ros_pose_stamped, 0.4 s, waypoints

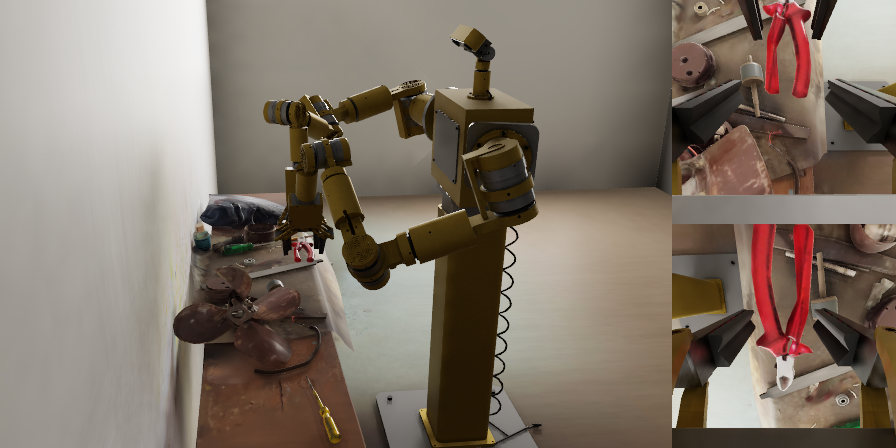R 419 -40 156, -1 10 -99, 100 -1 -1, 63. L 422 46 176, 0 -54 -84, -100 0 -1, 82. Camera 522 1772 886, -10 -93 -34, -99 11 0
right_pose: {position: {x: 0.4186, y: -0.0400, z: 0.1558}, orientation: {x: -0.709, y: -0.703, z: -0.031, w: 0.039}}
right_gripper: {position: 0.0626}
left_pose: {position: {x: 0.4219, y: 0.0459, z: 0.1758}, orientation: {x: 0.678, y: -0.678, z: 0.202, w: 0.198}}
left_gripper: {position: 0.0815}

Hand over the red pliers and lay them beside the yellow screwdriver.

right_gripper: {position: 0.0212}
left_pose: {position: {x: 0.4190, y: 0.0298, z: 0.1491}, orientation: {x: 0.677, y: -0.679, z: 0.202, w: 0.199}}
left_gripper: {position: 0.0823}
